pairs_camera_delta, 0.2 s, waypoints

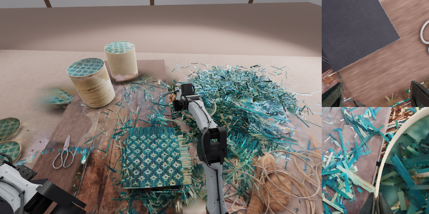R 104 -6 973, -24 9 97, 95 -17 25, 4. L -559 313 614, -37 53 76, 39 -66 64, 71. Camera 847, -1 -70 -71

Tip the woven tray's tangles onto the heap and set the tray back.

R: position x=+35 y=-39 z=-7 rotation rx=+4.8 ry=+0.9 rz=+6.7 grip=-4 | L: position x=+0 y=+0 z=+0 grip=-1
